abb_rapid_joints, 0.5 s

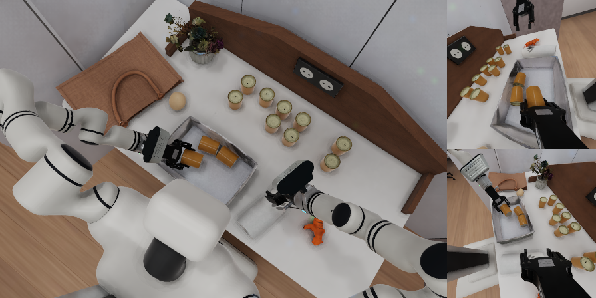R joints 89 57 -18 109 -28 5 -58, 288 -92 176, 11 43 -89, 97 -25 0, 59. L joints -9 -63 161 98 -27 8 12, 222 196 63, 37 -55 -74, -93 -24 -29, 51. Camera 76 -66 1118, 22 17 -96, 59 -81 -1
T_ROB_R: MoveAbsJ [89.0,57.0,-17.8,109.4,-28.4,5.1,-58.4], vmax, fine, tool0;
T_ROB_R: g_MoveTo 59.2;
T_ROB_L: MoveAbsJ [-8.8,-62.8,161.3,98.0,-26.9,7.7,12.0], vmax, fine, tool0;
T_ROB_L: g_MoveTo 50.6;

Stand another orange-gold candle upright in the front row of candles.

T_ROB_R: g_MoveTo 60.4;
T_ROB_L: MoveAbsJ [-19.7,-55.7,156.3,117.0,-24.6,-18.1,16.0], vmax, fine, tool0;
T_ROB_L: g_MoveTo 36.7;
